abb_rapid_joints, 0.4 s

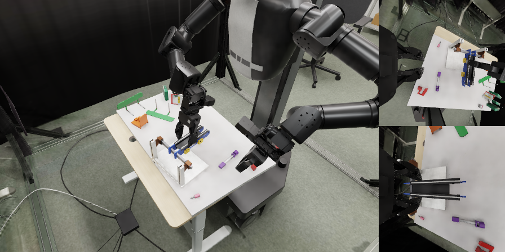R joints -47 -20 73 -90 63 -34 78, 392 14 129, 24 5 -97, -17 99 1, 56. L joints 24 72 -3 -131 17 43 -43, 299 270 172, 13 -41 -90, -95 -31 0, 22. Camera 788 645 964, -40 -59 -70, -83 56 0
T_ROB_R: MoveAbsJ [-47.1,-19.9,72.6,-90.4,62.6,-33.5,77.9], vmax, fine, tool0;
T_ROB_R: g_MoveTo 55.9;
T_ROB_L: MoveAbsJ [23.9,71.6,-2.7,-130.6,16.8,43.0,-42.8], vmax, fine, tool0;
T_ROB_L: g_MoveTo 22.0;

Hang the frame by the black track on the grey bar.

T_ROB_R: MoveAbsJ [-47.0,-19.6,72.9,-89.5,63.2,-33.5,76.9], vmax, fine, tool0;
T_ROB_R: g_MoveTo 14.8;
T_ROB_L: g_MoveTo 22.5;
